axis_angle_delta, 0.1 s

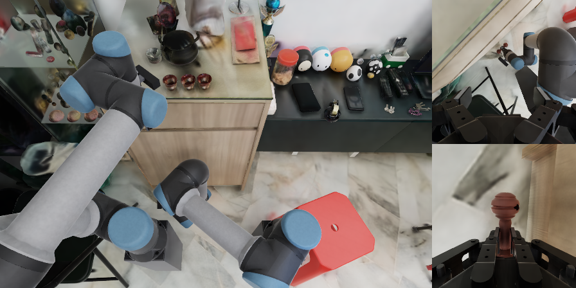R 332 244 -358, 44 7 -90, 90 3 44, 13. L 324 253 442, -3 1 -100, -67 -74 1, 85. Camera -152 18 1104, 51 -2 -86, 0 -100 2

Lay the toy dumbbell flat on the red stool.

right position: 0.1 0.1 0.2; rotation: 0.96 -0.26 0.04 0.1; gripper: 0.0
